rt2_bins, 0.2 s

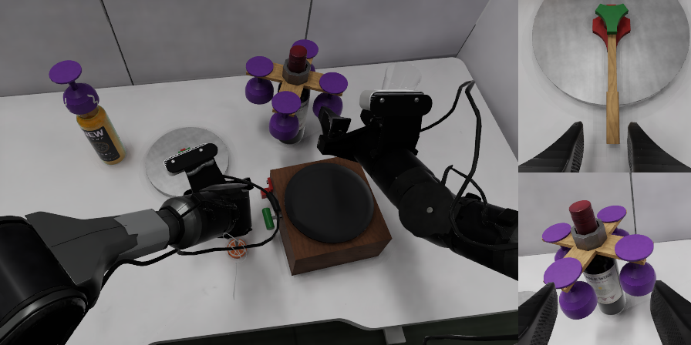R 371 -166 239, 92 20 -33, 13 -97 -22, 62. L 352 65 61, 52 20 -83, 37 -93 1, 29. Camera 17 1 694, 51 -5 -86, -10 -99 0

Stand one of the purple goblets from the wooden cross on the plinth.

0 141 145 118 119 123 116 94 126 138 135 128 128 133 176
